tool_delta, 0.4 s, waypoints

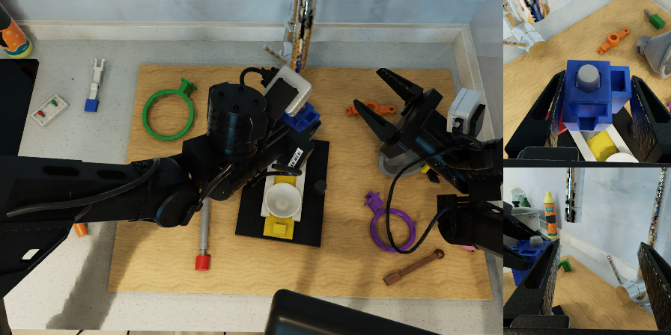R 170 485 299, -77 -27 58, 59 2 80, 60. L 70 512 275, 60 45 67, 75 0 -67, 46. Camera 706, 0 93 36, 100 0 0

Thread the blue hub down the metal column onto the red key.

R500500500500500500501 L496501501500498500517
